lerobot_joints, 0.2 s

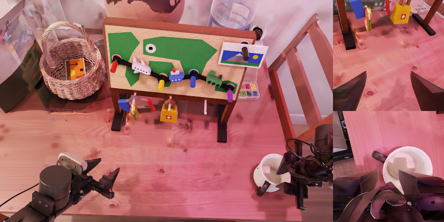R joints -18 80 58 -66 -15 84, 235 -328 109, 10 24 -97, 98 -21 5, 35. L joints -27 55 20 5 9 -9, 263 138 124, 68 -53 -51, -49 -84 21, 64. Camera 0 4 849, 52 -3 -85, -1 -100 3
{"right_j1.pos": -17.9, "right_j2.pos": 79.9, "right_j3.pos": 58.1, "right_j4.pos": -66.0, "right_j5.pos": -15.0, "right_j6.pos": 84.4, "right_grip.pos": 40, "left_j1.pos": -27.1, "left_j2.pos": 55.0, "left_j3.pos": 20.2, "left_j4.pos": 5.0, "left_j5.pos": 8.9, "left_j6.pos": -8.6, "left_grip.pos": 73}

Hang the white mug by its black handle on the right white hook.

{"right_j1.pos": -18.3, "right_j2.pos": 80.3, "right_j3.pos": 58.2, "right_j4.pos": -66.9, "right_j5.pos": -12.7, "right_j6.pos": 84.0, "right_grip.pos": 40, "left_j1.pos": -24.5, "left_j2.pos": 52.5, "left_j3.pos": 20.7, "left_j4.pos": 1.6, "left_j5.pos": 12.5, "left_j6.pos": -6.4, "left_grip.pos": 74}
